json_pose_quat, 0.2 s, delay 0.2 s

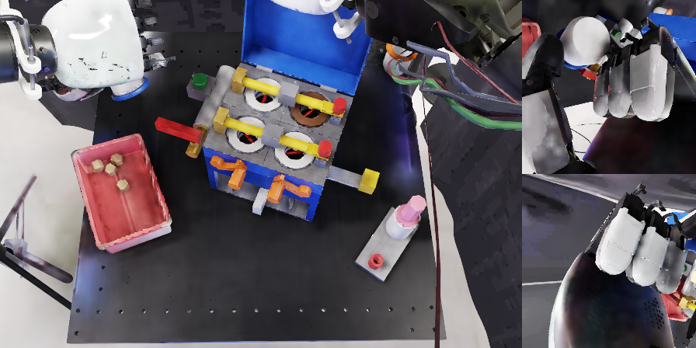R 597 -84 281, 48 -17 -86, -34 -94 0, 9, tips 33 86 68, 33 50 74, 25 75 6, 39 75 -6, 52 74 -22. L 524 157 177, 18 -10 -98, 38 -91 16, 39, tips 23 -100 70, 21 -34 73, 23 -72 9, 39 -70 -3, 56 -67 -12. Camera 149 -8 721, 40 -1 -92, 0 -100 1
{"right": {"position": [0.597, -0.084, 0.281], "rotation": [0.046, 0.949, -0.167, 0.262], "gripper": 0.009, "thumb": [0.033, 0.086, 0.068], "index": [0.033, 0.050, 0.074], "middle": [0.025, 0.075, 0.006], "ring": [0.039, 0.075, -0.006], "little": [0.052, 0.074, -0.022]}, "left": {"position": [0.524, 0.157, 0.177], "rotation": [0.068, 0.974, 0.202, 0.081], "gripper": 0.039, "thumb": [0.023, -0.100, 0.070], "index": [0.021, -0.034, 0.073], "middle": [0.023, -0.072, 0.009], "ring": [0.039, -0.070, -0.003], "little": [0.056, -0.067, -0.012]}}

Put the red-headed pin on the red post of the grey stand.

{"right": {"rotation": [0.045, 0.949, -0.167, 0.262], "gripper": 0.000}, "left": {"position": [0.466, 0.164, 0.185], "rotation": [0.092, 0.965, 0.247, 0.000], "gripper": 0.000}}
